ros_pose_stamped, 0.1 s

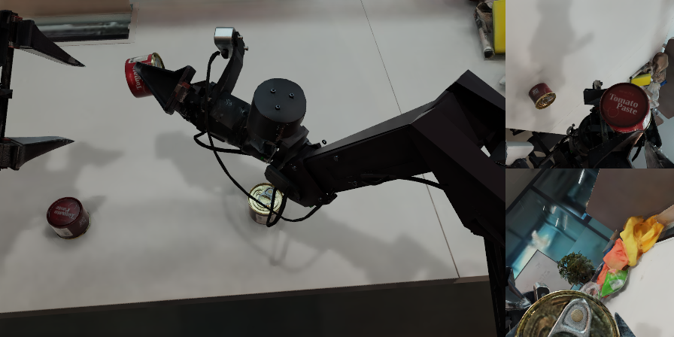R 391 118 201, 52 84 19, 55 -15 -82, 52. L 335 209 216, 36 -68 -64, 74 -22 64, 87. Camera -42 9 609, 56 -3 -83, -6 -100 0
right_pose: {position: {x: 0.3910, y: 0.1178, z: 0.2010}, orientation: {x: -0.636, y: -0.008, z: -0.413, w: 0.651}}
right_gripper: {position: 0.0520}
left_pose: {position: {x: 0.3353, y: 0.2089, z: 0.2158}, orientation: {x: 0.780, y: 0.462, z: -0.020, w: 0.422}}
left_gripper: {position: 0.0871}

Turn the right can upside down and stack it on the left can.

right_pose: {position: {x: 0.3920, y: 0.1178, z: 0.2116}, orientation: {x: -0.620, y: 0.001, z: -0.418, w: 0.664}}
right_gripper: {position: 0.0402}
left_pose: {position: {x: 0.3417, y: 0.2002, z: 0.2363}, orientation: {x: 0.731, y: 0.485, z: -0.078, w: 0.473}}
left_gripper: {position: 0.0875}
